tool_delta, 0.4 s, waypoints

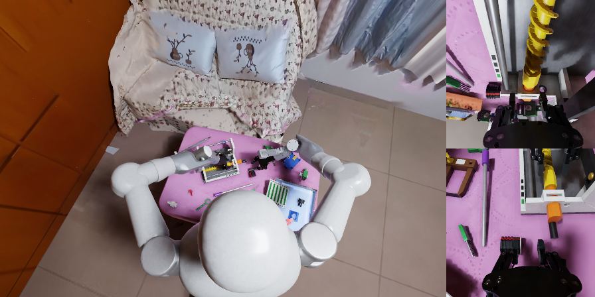R 158 1186 376, -74 65 -18, -24 -1 97, 28. L 8 1175 385, 49 87 11, -27 3 96, 35. Camera 1262, -1 93 37, 100 2 0

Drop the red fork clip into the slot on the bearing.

R473353441499514497499 L496498456511477456534
